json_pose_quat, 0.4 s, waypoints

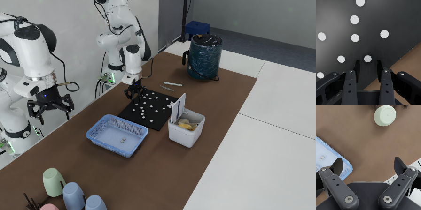R 429 -444 321, 0 0 -100, -66 -75 0, 88. L 378 123 35, 1 0 -100, -65 -76 -1, 34. Camera 1109 -836 943, -40 68 -62, 85 52 1
{"right": {"position": [0.429, -0.444, 0.321], "rotation": [0.001, 0.936, -0.351, -0.001], "gripper": 0.088}, "left": {"position": [0.378, 0.123, 0.035], "rotation": [0.003, -0.937, 0.349, -0.003], "gripper": 0.034}}

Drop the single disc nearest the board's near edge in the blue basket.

{"right": {"position": [0.430, -0.444, 0.321], "rotation": [0.002, 0.936, -0.351, -0.002]}, "left": {"position": [0.383, 0.119, 0.020], "rotation": [-0.001, -0.938, 0.348, -0.001]}}
